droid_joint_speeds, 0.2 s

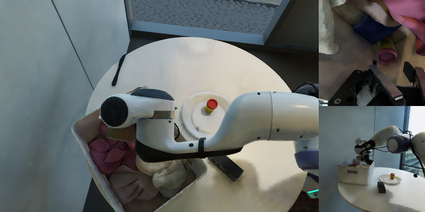R joints 9 40 -15 -65 -21 101 99, 733 -132 99, -5 -48 -87, 99 -12 1, 55. Camera 629 255 865, 4 -46 -88, -100 -8 0

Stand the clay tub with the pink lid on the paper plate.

[-0.01, 0.03, 0.01, 0.07, 0.03, -0.05, 0.00, 0.37]
